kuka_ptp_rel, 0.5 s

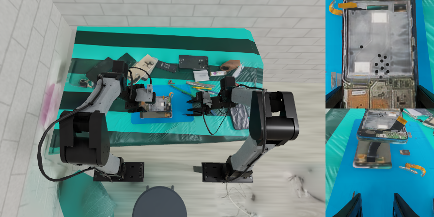R joints 0 112 50 -30 -67 -96, 285 -77 47, -1 92 -39, 100 3 6, 33. L joints -3 99 61 -50 30 88, 291 128 68, 0 -50 -87, -100 2 -1, 73. Camera 29 49 824, 30 0 -95, 1 -100 1

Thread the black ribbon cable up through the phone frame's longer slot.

R: PTP_REL {A1 0.13, A2 0.23, A3 0.30, A4 -0.75, A5 -0.03, A6 -0.27}
R: GRIP(33.9)
L: PTP_REL {A1 -0.29, A2 0.98, A3 -1.21, A4 0.87, A5 0.68, A6 1.88}
L: GRIP(60.1)
